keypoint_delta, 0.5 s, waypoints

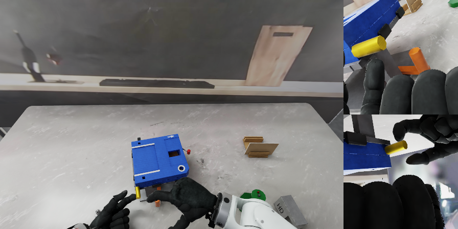R -19 560 182, -75 53 -40, 58 22 -79, 71, tips -27 -105 192, -10 -199 205, 2 -129 114, 45 -151 89, 21 -128 75. L -130 604 248, 55 -44 72, 51 85 13, 31, tips -25 140 205, -24 171 193, -16 130 115, -2 131 104, 11 127 98. Camera 711, 0 70 72, 100 -1 0

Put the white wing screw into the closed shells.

R500500500497499504503501496t501500500i501501500m500500500 L472471493503504501499497500t501501500i500499500l500500500
